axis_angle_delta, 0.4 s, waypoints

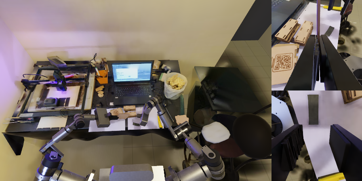R 414 -89 82, 4 16 -99, 97 -25 0, 37. L 432 111 124, 21 -81 -55, -96 -28 5, 2. Camera -90 -8 1263, 56 -3 -83, -5 -100 1

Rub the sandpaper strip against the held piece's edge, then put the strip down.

right rotation: 0.33 -0.42 -0.84 0.3; gripper: 3.6
left position: -3.5 -1.6 0.7; rotation: -0.67 0.62 0.40 43.5; gripper: 0.1
